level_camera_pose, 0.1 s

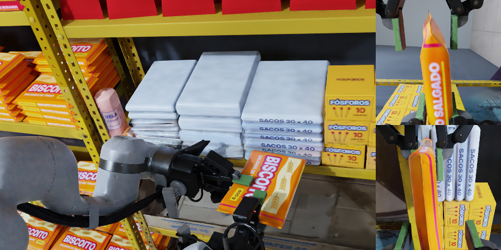R 8 661 542, 43 10 90, 3 -99 10, 62. L -15 677 616, 88 -1 -48, -4 99 -10, 24. Camera 1042, -13 62 78, 98 20 0
R502665385543510590503401510062 L496669404588499452496599490024

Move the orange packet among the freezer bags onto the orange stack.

R502665386543510590503401510062 L491668404588498453497599490000
